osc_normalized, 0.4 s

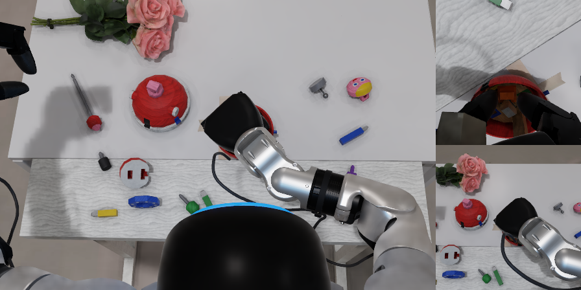R 302 18 57, 12 -7 -99, 60 80 2, 21, tips -9 63 126, -13 92 123, -48 36 55. L 301 274 308, -4 -61 -79, 89 -38 24, 13, tips 16 75 122, 16 94 127, 51 47 52. Camera -1 2 845, 35 5 -93, -1 -100 -6

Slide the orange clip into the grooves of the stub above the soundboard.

[0.005, -0.005, -0.057, 0.000, 0.000, 0.000, 0.41, 0.000, 0.000, 0.000, 0.000, 0.000, 0.000, 0.000, 0.000, 0.000, 0.000, 0.000, 0.000, 0.000, 0.000, 0.000, 0.68, 0.000, 0.000, 0.000, 0.000, 0.000, 0.000, 0.000, 0.000, 0.000]
